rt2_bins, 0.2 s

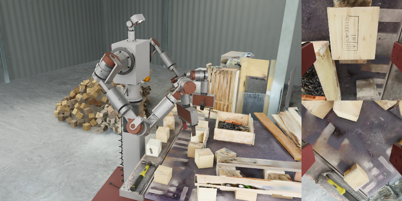R 472 -320 265, 13 12 -98, 68 -73 0, 84. L 502 43 214, 0 3 -100, -100 3 0, 84. Base. Head 0 57. Camera 681 -1697 950, -29 89 -34, 95 31 0

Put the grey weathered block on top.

0 128 128 128 128 128 128 0 127 126 138 127 129 128 0 128 128 128 128 128
